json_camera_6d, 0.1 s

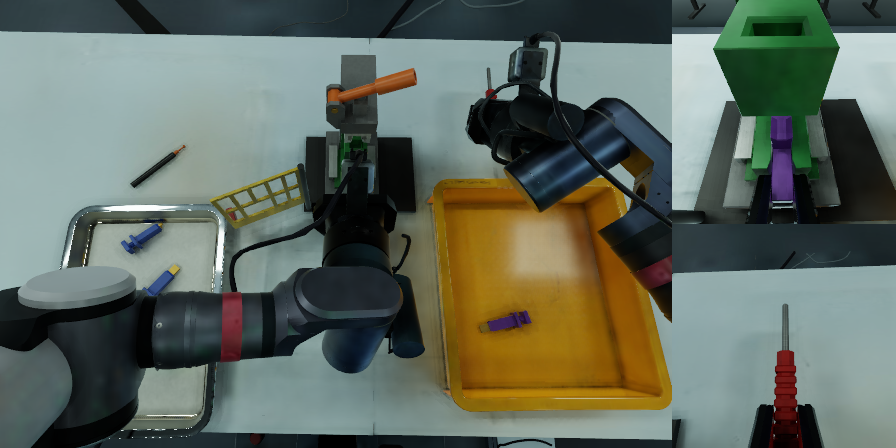R 261 -178 609, 4 -44 90, 100 6 -1, 16. L 28 -51 592, 0 -65 76, 100 1 0, 14. Camera 612, 1 -29 -96
{"right": {"position": [0.261, -0.178, 0.609], "rotation": [0.047, -0.898, -0.438, 0.998, 0.058, -0.012], "gripper": 0.016}, "left": {"position": [0.028, -0.051, 0.592], "rotation": [0.011, -0.760, -0.649, 1.000, 0.011, 0.004], "gripper": 0.014}}

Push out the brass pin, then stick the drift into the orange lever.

{"right": {"position": [0.261, -0.178, 0.609], "rotation": [0.048, -0.898, -0.438, 0.998, 0.059, -0.012], "gripper": 0.000}, "left": {"position": [0.028, -0.051, 0.592], "rotation": [0.011, -0.760, -0.650, 1.000, 0.013, 0.001], "gripper": 0.027}}
